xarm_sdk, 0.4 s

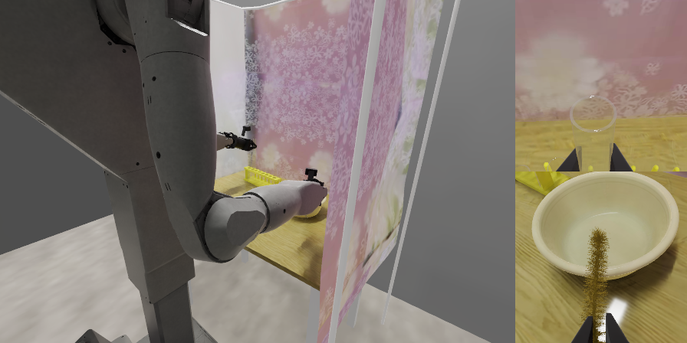R 527 -213 166, 69 51 -52, 54 -84 -11, 8. L 764 287 247, 94 -12 -33, -13 -99 0, 17. Base. Camera -281 -678 610, 70 63 -34, 67 -74 0
right.set_servo_cartesian([526.7, -213.1, 165.6, -168.6, -57.9, 23.1])
right.set_gripper_position(76)
left.set_servo_cartesian([764.0, 287.2, 246.9, 179.6, -70.8, -7.1])
left.set_gripper_position(160)
base.move(0.0, 0.0, 0.0)

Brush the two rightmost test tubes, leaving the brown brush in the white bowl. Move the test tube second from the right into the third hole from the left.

right.set_servo_cartesian([526.7, -212.9, 165.5, -168.6, -57.9, 23.1])
right.set_gripper_position(0)
left.set_servo_cartesian([779.1, 292.2, 241.6, 179.9, -71.3, -7.3])
left.set_gripper_position(0)
